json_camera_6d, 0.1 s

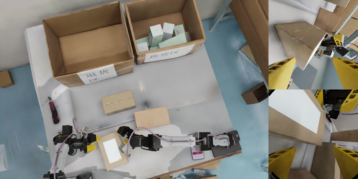R -73 277 1412, -79 -6 62, -43 -67 -61, 94. L -224 317 1393, 92 7 38, 34 -60 -72, 94. Camera 1568, 0 -19 -98
{"right": {"position": [-0.073, 0.277, 1.412], "rotation": [-0.448, 0.743, -0.497, -0.427, -0.667, -0.611], "gripper": 0.094}, "left": {"position": [-0.224, 0.317, 1.393], "rotation": [-0.181, -0.793, 0.581, 0.341, -0.605, -0.720], "gripper": 0.094}}

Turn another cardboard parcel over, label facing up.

{"right": {"position": [-0.052, 0.263, 1.404], "rotation": [-0.504, 0.649, -0.570, -0.397, -0.760, -0.515], "gripper": 0.094}, "left": {"position": [-0.235, 0.303, 1.400], "rotation": [-0.229, -0.796, 0.560, 0.360, -0.604, -0.711], "gripper": 0.094}}
